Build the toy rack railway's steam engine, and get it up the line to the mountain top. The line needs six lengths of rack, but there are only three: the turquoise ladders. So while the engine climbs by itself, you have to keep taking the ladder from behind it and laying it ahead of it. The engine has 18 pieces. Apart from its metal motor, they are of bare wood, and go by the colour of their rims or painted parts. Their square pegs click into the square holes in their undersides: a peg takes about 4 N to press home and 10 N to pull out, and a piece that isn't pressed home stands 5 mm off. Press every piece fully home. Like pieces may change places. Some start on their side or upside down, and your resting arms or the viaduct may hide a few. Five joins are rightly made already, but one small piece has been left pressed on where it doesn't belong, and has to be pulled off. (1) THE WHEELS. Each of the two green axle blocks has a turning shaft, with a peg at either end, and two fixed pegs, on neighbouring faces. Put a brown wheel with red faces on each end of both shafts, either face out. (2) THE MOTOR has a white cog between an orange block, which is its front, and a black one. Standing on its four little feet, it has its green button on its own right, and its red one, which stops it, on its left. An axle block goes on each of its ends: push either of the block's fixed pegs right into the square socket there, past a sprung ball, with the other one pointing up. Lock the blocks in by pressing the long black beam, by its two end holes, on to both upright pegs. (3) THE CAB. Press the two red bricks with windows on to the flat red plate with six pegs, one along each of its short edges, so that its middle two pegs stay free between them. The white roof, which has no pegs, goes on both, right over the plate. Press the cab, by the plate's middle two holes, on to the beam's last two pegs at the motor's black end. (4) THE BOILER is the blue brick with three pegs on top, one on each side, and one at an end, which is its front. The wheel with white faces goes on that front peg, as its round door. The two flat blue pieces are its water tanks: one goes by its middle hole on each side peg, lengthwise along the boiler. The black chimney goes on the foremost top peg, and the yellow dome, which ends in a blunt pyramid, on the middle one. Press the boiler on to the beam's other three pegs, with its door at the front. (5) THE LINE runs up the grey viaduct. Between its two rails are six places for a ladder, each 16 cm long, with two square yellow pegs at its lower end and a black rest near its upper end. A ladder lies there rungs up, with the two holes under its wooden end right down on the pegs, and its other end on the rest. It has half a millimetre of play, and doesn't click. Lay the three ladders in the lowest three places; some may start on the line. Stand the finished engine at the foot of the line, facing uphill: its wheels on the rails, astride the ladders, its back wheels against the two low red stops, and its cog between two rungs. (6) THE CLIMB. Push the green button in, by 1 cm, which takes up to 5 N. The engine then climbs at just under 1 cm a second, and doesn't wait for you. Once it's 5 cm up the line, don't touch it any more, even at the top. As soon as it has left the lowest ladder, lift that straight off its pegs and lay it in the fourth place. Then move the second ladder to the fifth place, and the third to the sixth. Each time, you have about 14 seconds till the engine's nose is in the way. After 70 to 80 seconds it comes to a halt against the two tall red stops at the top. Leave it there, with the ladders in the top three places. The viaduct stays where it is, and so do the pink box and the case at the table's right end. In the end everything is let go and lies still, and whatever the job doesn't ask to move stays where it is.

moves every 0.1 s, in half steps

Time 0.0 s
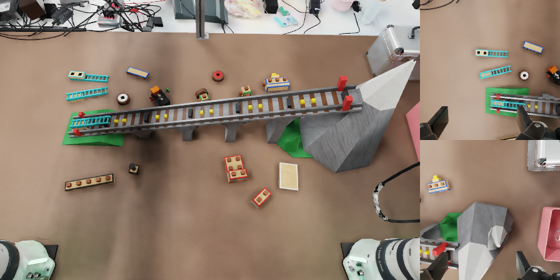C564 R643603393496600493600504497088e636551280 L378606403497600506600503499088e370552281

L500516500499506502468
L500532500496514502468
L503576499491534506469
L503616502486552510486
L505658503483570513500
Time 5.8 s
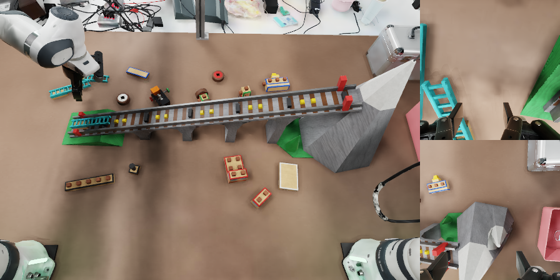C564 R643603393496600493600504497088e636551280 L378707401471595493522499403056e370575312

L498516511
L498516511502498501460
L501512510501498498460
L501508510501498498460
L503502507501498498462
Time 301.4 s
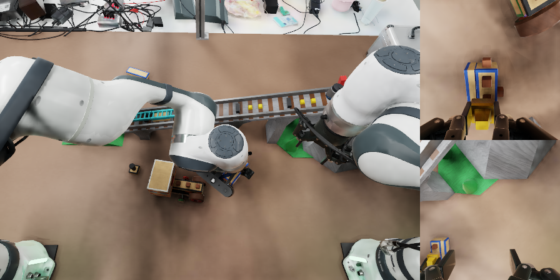C564 R576659319500600500577500436073e650549235 L530700324517596521423500563031e419577292

L490502501
L489512498
L489516498
L489520498
L491522499
L493522500
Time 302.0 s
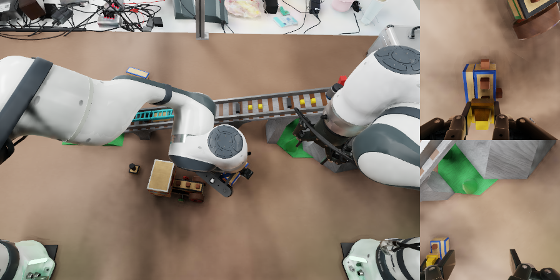C564 R576659319500600500577500436073e650549235 L529701324517596521423500563031e418577292

L494520501
L496518502
L498516503
L498514503
L498514503
L498514503
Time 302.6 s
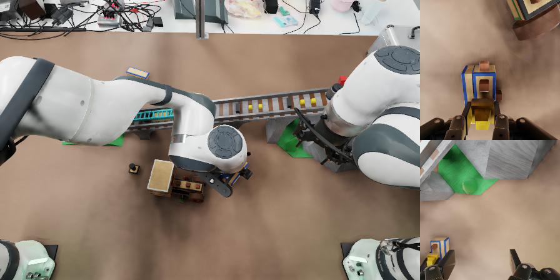C564 R576659319500600500577500436073e650549235 L529701324517596521423500563031e418577292

L499514502
L498512499
L504504498
L504498498
L504496498
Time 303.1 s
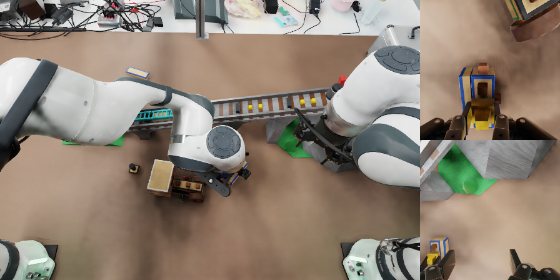C564 R576659319500600500577500436073e650549235 L528704325516597520423500563031e419578293

L504496498
L504496498
L504496498
L503496499
L503496499
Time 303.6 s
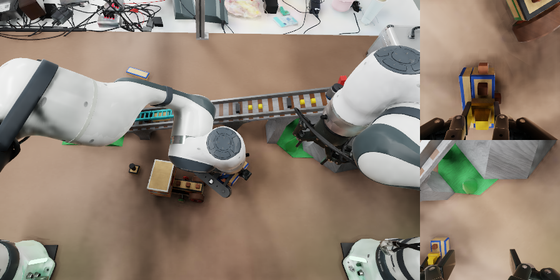C564 R576659319500600500577500436073e650549235 L528703324517596521423500563031e419578293

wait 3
L496508500501500503490
L494516499498500503490
L490526496
L487534494
L488538493
L486540492495500504490
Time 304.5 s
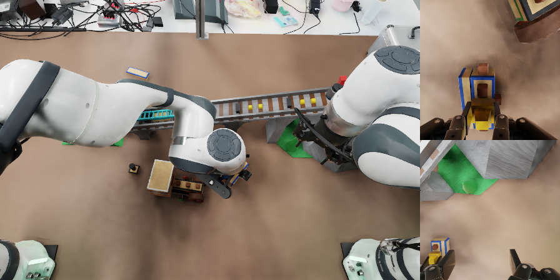C564 R576659319500600500577500436073e650549235 L528704324517596521423500563031e419578292

L488538493495500504490
L488538493495500504490
L488538493495500504490
L488538493495500504490
L491528495
L495520497497500501490
L498512499
L502506501498500499490
L502506501
L502506501
L502506501
L502506501
L502506501
L502506501
L502506501
L502506501
L500506500
L499506502
L500506500
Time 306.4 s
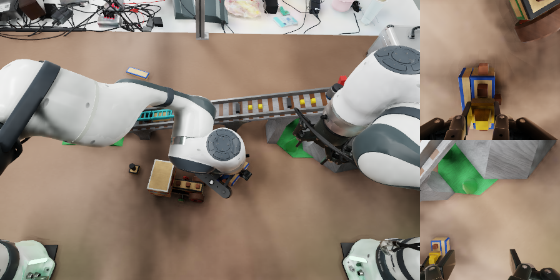C564 R576659319500600500577500436073e650549235 L529704324517596521422500563031e419578293

L498506499
L498506499
L495514497
L491524495498500503490
L488534493
L485544491495500504490
L483548490494500506490
L481552488494500506490
L481552488494500506490
L481552488494500506490
L481552488494500506490
L481552488494500506490
L486538492495500504490
L491526495498500503490
L497516498499500502490
L500506500
L500506500
L500506500
L500506500
L500506500
L500506500
L500506500
L500506500
L500506500
L500506500
L500506500
L500506500
L500506500
L500506500
L497516498
L491528495498500503490
L486538492495500504490
L483550490494500506490
L480556487494500506490
L478560486493500507490
L478560486493500507490
L478560486493500507490
L478560486493500507490
L478560486493500507490
L485544491494500506490
L490530494498500503490
L497518498
L502506501500500500490
L502506501
L500506500
L500506500
L500506500
L500506500
L500506500
L500506500
L500506500
L500506500
L500506500
L500506500
L500506500
L500506500
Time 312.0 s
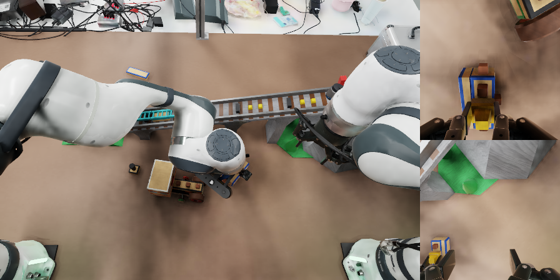C564 R576659319500600500577500436073e650549235 L529704324518596521422500563031e419578293

R496500500501492503483 L500496500
R490500496500486504483 L500486500
R475498494498466515484 L500464500
R461498490497448524500 L500444500
R446496485496432533500 L499424494505500496490
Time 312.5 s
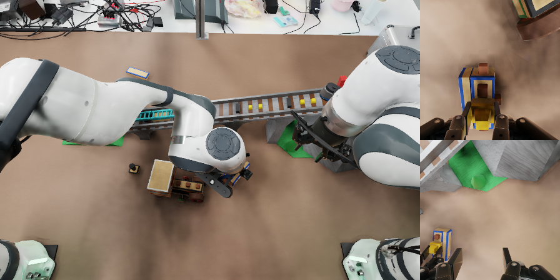C564 R573659319496600500587504450056e652549237 L530703324519596521422502563031e419578293

R435496476494422541500 L496410488510500495490
R429496470493416542500 L488406474523502486490
R427494469493414545500 L480408460533502478490
R425494470493414545500 L471418447540500473490
R424492472493412545500 L464424445543498472490
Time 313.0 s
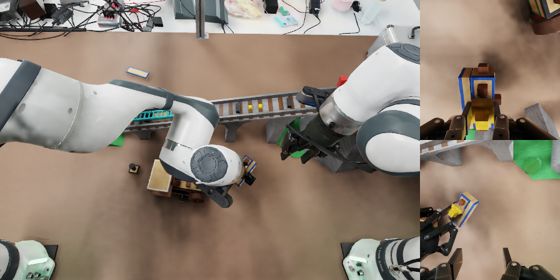C564 R561658313475596487597525501056e657550245 L532694319532589533424504564031e417571287

R422492478493412545500 L464424447543498472490
R421492484494414543500 L468420452542498470490
R424494490495418539500e434484572 L473414453544498466490
R424496493494420536500e411480568 L474410454547498461490
R433498498496430530500 L474404451555496456490
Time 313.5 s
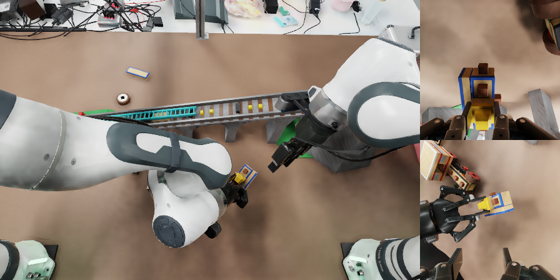C564 R550656307462587467572550548056e656549255 L530689308549570552425503566031e417564273

R440500505497440524500 L475396445561496451490
R453502508497458517500 L479398447556496455490
R462502512497472512500 L479402450550498458490
R471502513498486508500 L481414470536498468490
R478500512498494508500 L482424491526498476490
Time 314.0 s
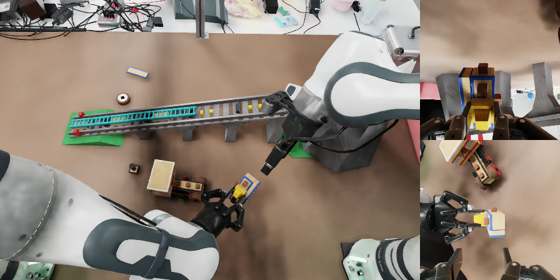C564 R545656306465584458555555563056e647548261 L529682297561541568425502566031e417561263

R482498510497498505500 L484432507518498485490
R485498509497498505500 L487436513514498490490
R485498509497498505500 L487440513511498490490
R485498509497498505500 L488440512510498492490
R486500510 L486442510510498492490
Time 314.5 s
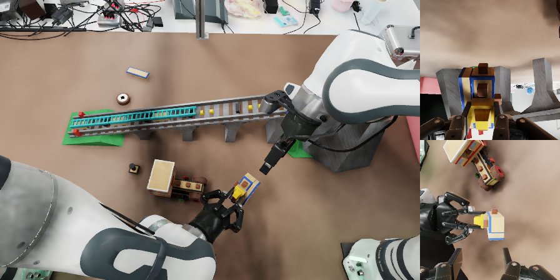C564 R544656306464583457554556563056e646547261 L528681297562537569425502566031e417561262

R492504509 L486442510510498492490
R496504507 L489448507509498494490
R500504504 L491458504506500494490
R502500501 L496472500
L499488497
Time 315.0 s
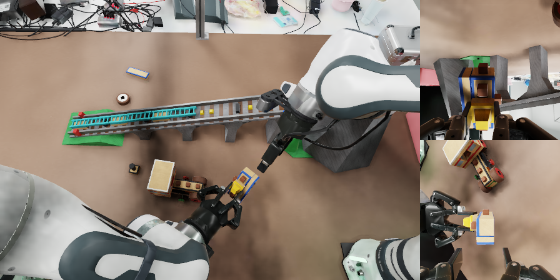C564 R543657308464583456553556563056e643547262 L526673298563532571425502566031e413558260

R502496497
R502496497 L504506498
R502496497 L506508499
R502496497 L504508500
R502496497 L506508501
R502496497 L506508501
R502496497 L506508501
R502496497 L506508501
R502496497 L506506501
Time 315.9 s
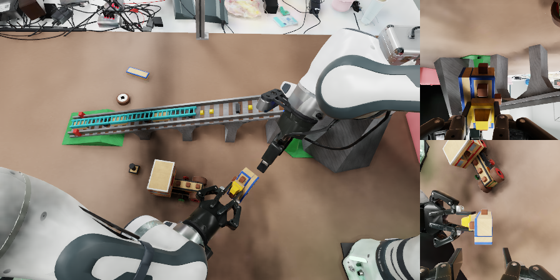C564 R543656308464583456553556563056e643547262 L526673298563532571425502566031e412558260

R502496497 L506504501
R504498498 L506502501
L506500501
R504502498
R502504497
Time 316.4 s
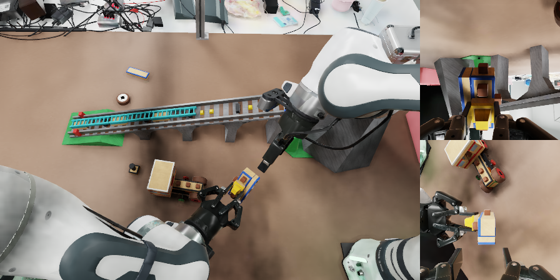C564 R543656308463582456553557563056e644547262 L527674298563532571425502566031e413558260

hold
hold
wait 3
R491516495
R487532487500502500500
R480550478
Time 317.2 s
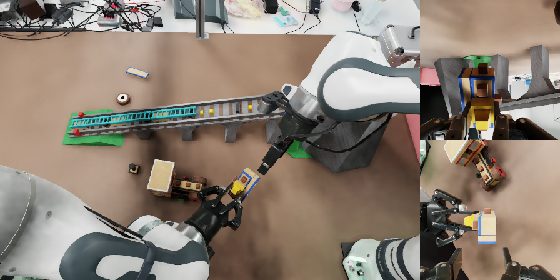C564 R543657306463582456553558562056e643547262 L527674298563532571425502566031e413558260

R474566474498502499500
R469574474
R465578476
R467570485
R471560489
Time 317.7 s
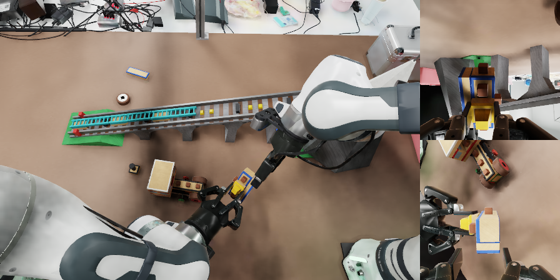C564 R539666299462581454554559560056e638547263 L527674298563532571425502566031e413558260

R478546498
R482536503
R485526505
R487520506
R487518506
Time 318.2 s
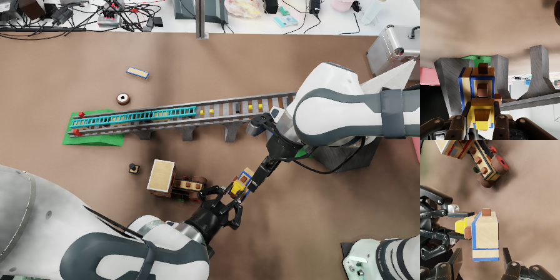C564 R538670298463581454555559560056e634547263 L527674298563532571425502566031e413558260

R487518506
R487518506
R490518505
R494514506501498498460
R496508507500500500460
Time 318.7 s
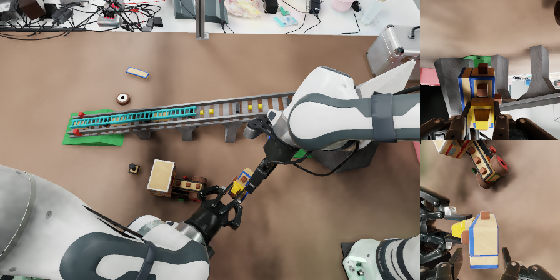C564 R537672298464582455554558561055e632547263 L527674298563532571425502566031e413558260

R496500510500500500460
R498496508499500502461
R498492503499500502468
R499492502499500502468 L500498496
R499492502499500502468 L500498496
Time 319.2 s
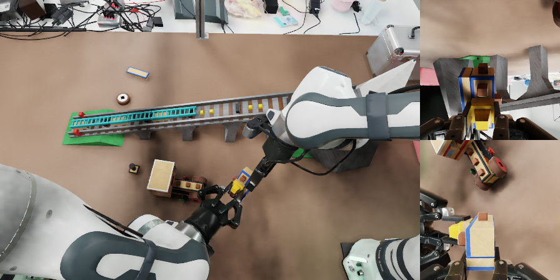C564 R537673299464582456554557562032e631547264 L527674299563532571425502566031e413559261

R499492502 L500498496
R500492500 L500498496
R500492500 L500498496
R500494500 L500498496
R498494499 L500500496
R498494499 L500500496
R498494499 L500500496
R498494499 L500500496
R498494499 L500500496
R498494499 L500500496
R498494499 L500500496
R498494499 L500500496
R498496499 L500500496
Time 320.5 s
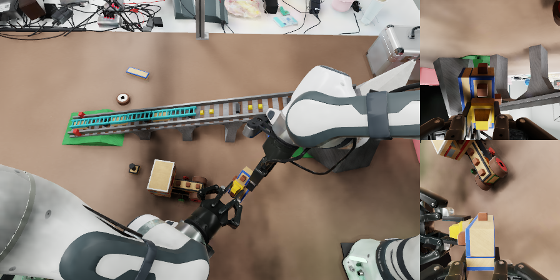C564 R537673299463582455554558561032e631547264 L527673299563532571425502566031e413558260

R500496500 L500500496500500500526
L500502496500500500526
L500502496500500500526
L500502500500500500518
R508508495 L495502511500498500505
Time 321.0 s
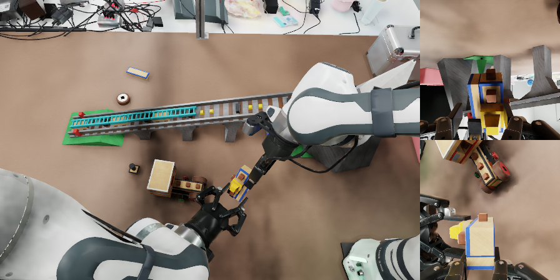C564 R535670300462581456553558562032e632547264 L527673296564532570426502567057e413558260

R509512494 L495502516
R509512494 L495502516
R509512494 L495502516
R508512495 L495502516
R507510497 L497502512
R504506500 L498502508
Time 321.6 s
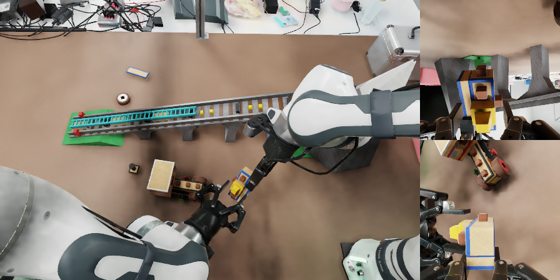C564 R536672299463581455553558561032e632547264 L527673298563532571425502566057e413558260

R502504501
R501502503 L495498490
R500502504 L487494480
R500502504 L471486463
R500502504 L458474446
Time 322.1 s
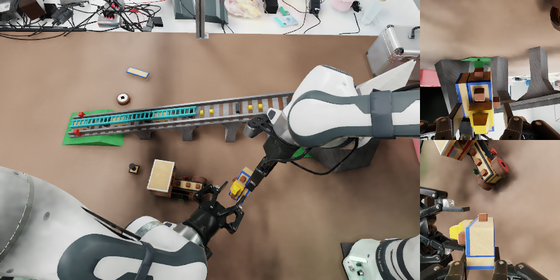C564 R536672299463581455553558561032e632547264 L526674297563533570425502566057e413558260

R500502504 L446452446498496499500
L437430454498492496500
L423420507491478495500
L412420556484468495500
L400440610474456493500
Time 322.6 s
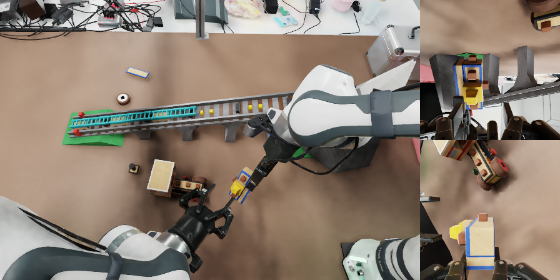C564 R537672299463581455553558561032e632547264 L515666296557535574419507559057e402552256

L393458648466446493500
L387476668462440493500
L389490669460440492500
L395500663460440489500
L401506660460440489500
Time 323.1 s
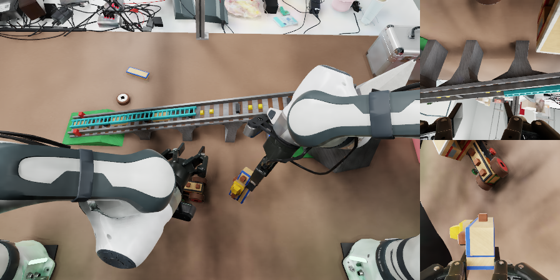C564 R537672299463581455554558561032e632547264 L494663328529551581404520521057e392549258

L410508658460442489500
L416512660460442489500
L419518662461442488500
L425526663461442488500
L430538663459442486500
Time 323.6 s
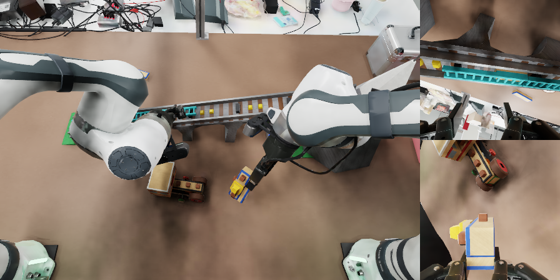C564 R536672299463581455554558561032e631547264 L473664359502569573406526477057e390550266

L435546667458442488500
L437552670459444486500
L441554673461444488500
L440558674463444487500
L440560674462442489500
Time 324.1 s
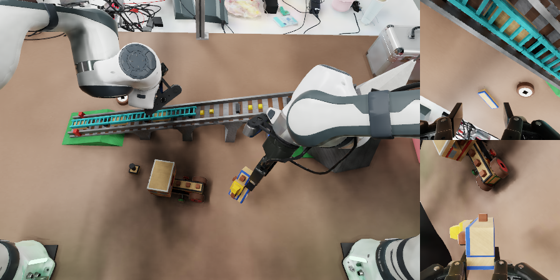C564 R536672299463581455553558561032e631547264 L456671387485584553422522442057e394556281

L442562671462444489500
L447564667464446490500
L457568654466450491500
L467570642467454489500
L482572621471460489500
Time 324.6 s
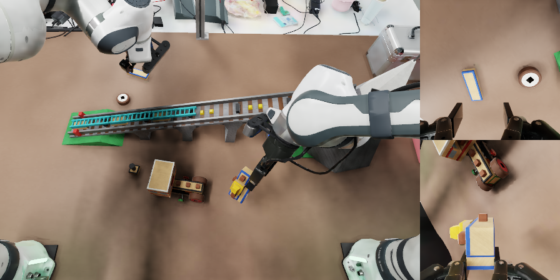C564 R536672299463581455553558561032e631547264 L437681418473593524451509413057e398575305

L490570607474466489500
L502568584479474489500
L510562565483480490500
L519552542487488490500
L524542526492494490500
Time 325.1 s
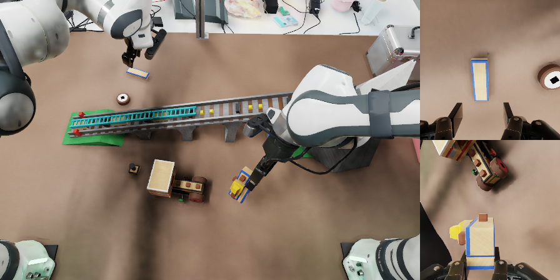C564 R536672299463581455553558561032e631547264 L432692431472595512465501406057e400595319

L528526512494498491500
L527514502494498491500
L524506496494498491500
L522502495494500491500
L520504494494500491500
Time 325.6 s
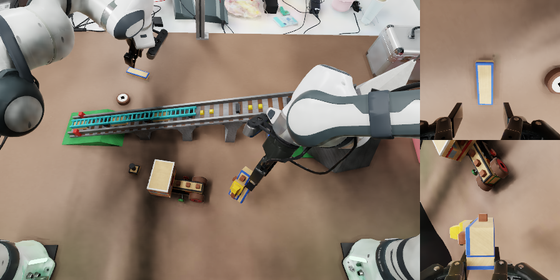C564 R536672299463581455553558561032e631547264 L433693433473596511466501406057e400600320

L520506494494500491500
L517506496494500494500
L510506499
L506506501
L503504502
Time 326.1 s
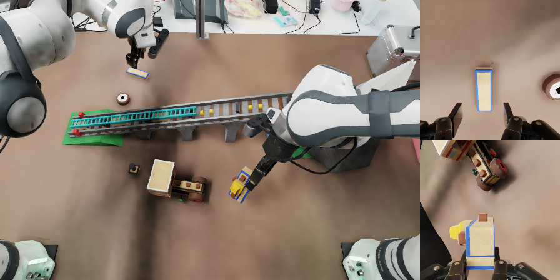C564 R536672299463581455553558561032e631547264 L435694432476597509466500406057e400601321

hold
hold
L498496499
L499496497
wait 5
L494514499
L490532501
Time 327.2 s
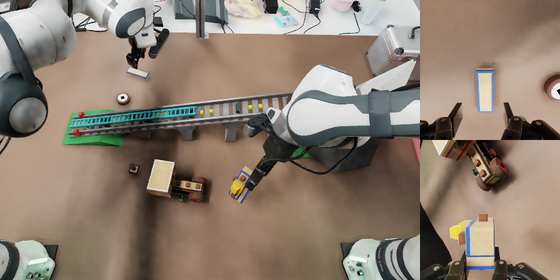C564 R536672299463581455553558561032e631547264 L435695433476597508466500406057e400603321

L485552502
L481572507
L481580512
L481580516
L483566516
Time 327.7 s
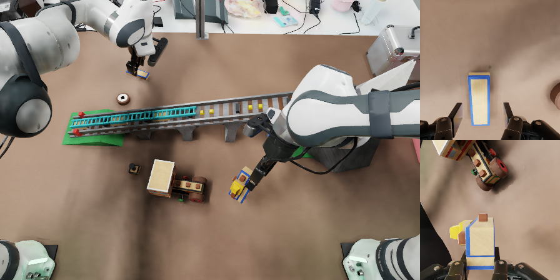C564 R536672299463581455553558561032e631547264 L432706432476597506466498406057e400607323

L487552518506502501500
L492534516506502501500
L494522517506502501500
L495514516506502501500
L494510517508502502500
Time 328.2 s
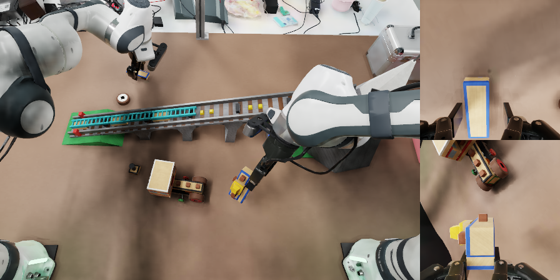C564 R536672299463581455553558561032e631547264 L431711432477597506466498406057e399609324

L494508517508502502500
L495510516506502501500
L493510515506502501500
L493510515505502503500
L493510512505500503460
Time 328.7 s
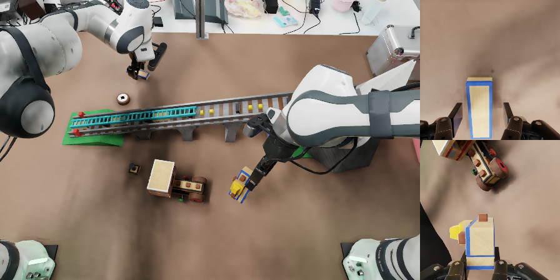C564 R536672299463581455553558561032e631547264 L431712433477597507466499406056e399610324

L492506509505500503460
L496502507503500502460
L498498503503500502462
L497498501501498503469
L498500499501498503469
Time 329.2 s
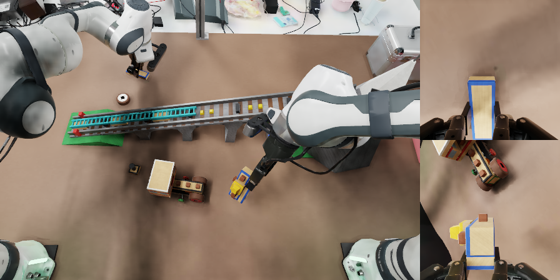C564 R536672299463581455553558561032e631547264 L431712434476597509465500406031e399610324

L501500498500498500469
hold
hold
hold
hold
hold
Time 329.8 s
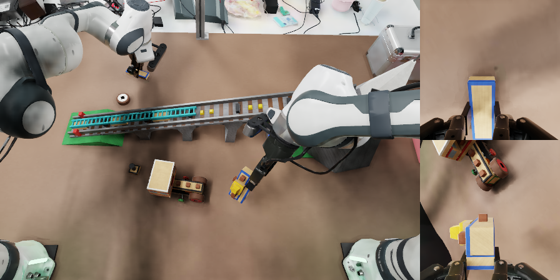C564 R536672299463581455553558561032e631547264 L431712434476597509466501406031e399610324

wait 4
R492494509503500499490 L499488497
R482490522506500501490 L499478497
R455472554517498503490 L499458497
R429456585525496506490 L499438497
R400442617535494508490 L501414491
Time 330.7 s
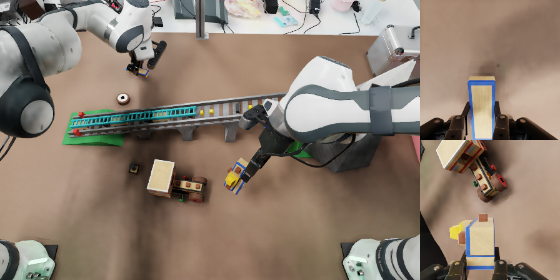C564 R531667307461584462552554567032e630547264 L431708435476597510466502406031e399608323

R383436637540492508490 L503400483495500497490
R374436648544492508490 L515382457491502485490
R369440652545490507490 L527370434485502474490
R368442653547488508490 L539358402478504460490
R367442655547486508490 L543348381472506450490
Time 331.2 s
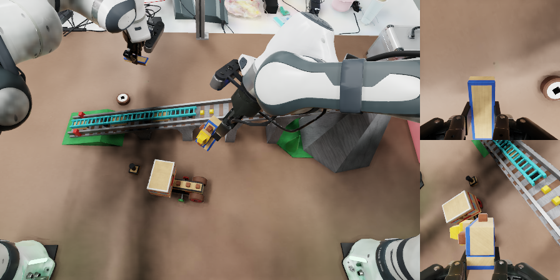C564 R510653332455588484547538580032e617549265 L436687431487599507468502405031e395594319

R366442657550486507490 L547344367471508444490
R365440659549486509490 L547344360472508443490
R369440654547488508490 L549348356472510443490
R372440651544488508490 L550352354473510441490
R384448631538488507490 L553354354474510439490
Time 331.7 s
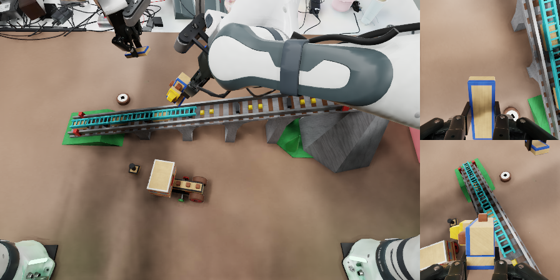C564 R489641359452587507541515590032e599556268 L447658410523597490468498405031e383573309

R396456612532488508490 L553356357476508440490
R420470580524490507490 L550364362477508441490
R438478555516492508490 L550370366479508442490
R457486532510492506490 L543392381482508449490
R469488516506494506490 L539412395486506454490
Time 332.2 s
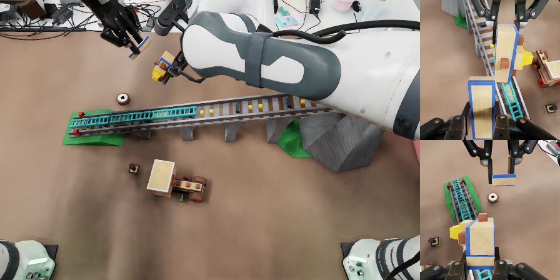C564 R480637371451586517539504592032e589562272 L457634389554580475465495406031e375561297

R474488508503494507490 L528446421490506466490
R479490504503494507490 L520472442495504474490
R479492504503494507490 L510486461499504483490
R480492502503494507490 L506490475501504487490
R482494503502496504490 L505488484504504490490
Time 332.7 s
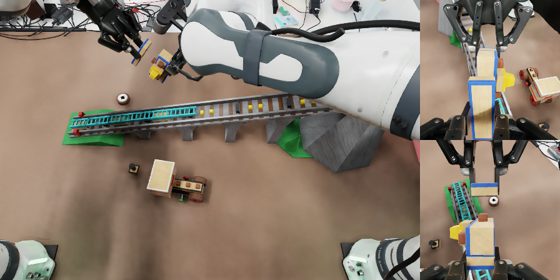C564 R478636371449584517537504593032e589563272 L459631382562573471464493407031e374557292

R488498504 L506484487505504491490
R493500503 L506482487505502491490
L505482489505502491490
L502486489504502493490
R503498502 L499492494
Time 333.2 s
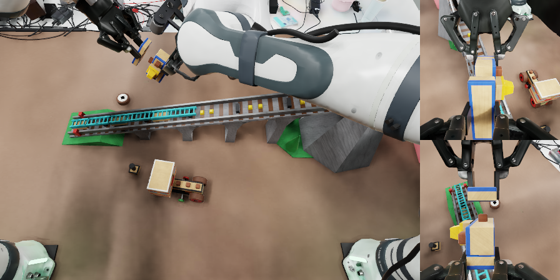C564 R476636372448584517537504593032e587564272 L460629380564571471462496407031e373557291

R503498502
hold
L503502502
R500500496 L502502504
R500500496 L502502504
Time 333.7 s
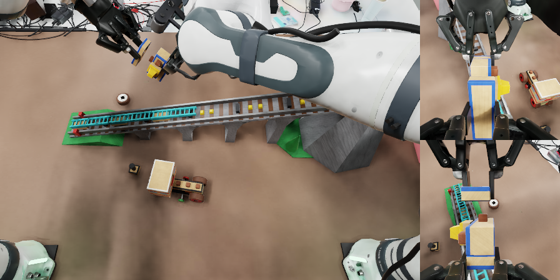C564 R477636372448584517537504593032e587564272 L460629380564571471462497407031e373556289

R500500496 L502500504
R500500496
R500500496
R500500496
R500500496
L506502501498500499490
L510502499497500498490
L517506499496498495490
L521508496494498494490
L521512496495498497490
L521516496
